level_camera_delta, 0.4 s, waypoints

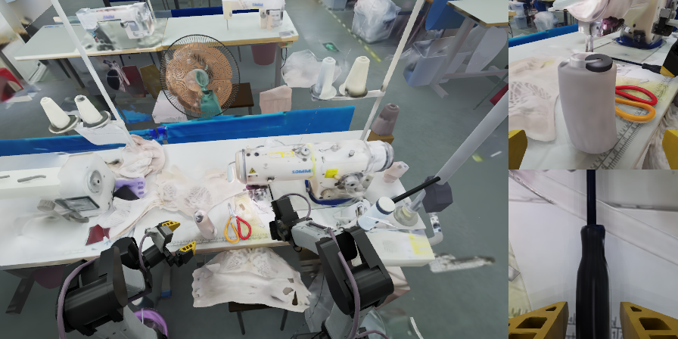R 82 852 426, -8 88 47, 99 0 17, 34. L -244 772 368, 71 13 69, 70 -3 -72, 89. Camera 871, -1 77 64, 100 2 0

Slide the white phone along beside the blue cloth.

R507468492500505499501 L500500500500500500501
